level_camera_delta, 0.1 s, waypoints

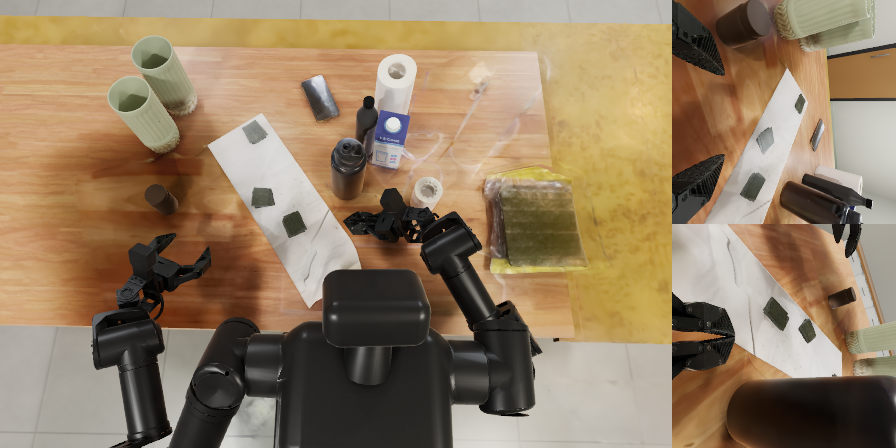R 23 1172 377, -79 57 23, 41 20 89, 0. L -373 1096 314, 34 51 79, 93 -5 -37, 95. Camera 1210, -1 95 30, 100 1 0

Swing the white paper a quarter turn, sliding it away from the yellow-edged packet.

R506505525513494479500 L487479465493503507500
